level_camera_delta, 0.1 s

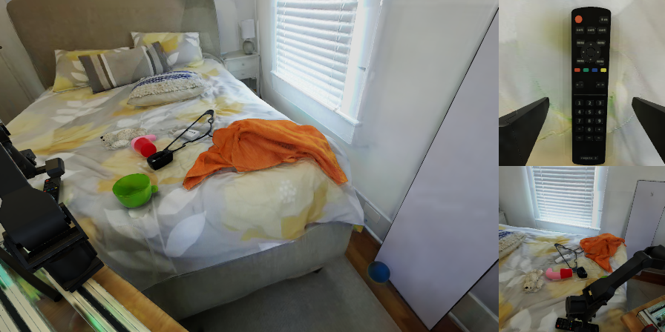R -720 470 604, -14 95 28, 88 -1 47, 86. Camera 535, -5 58 81, 100 8 0

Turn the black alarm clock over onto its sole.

R500495500503482495500
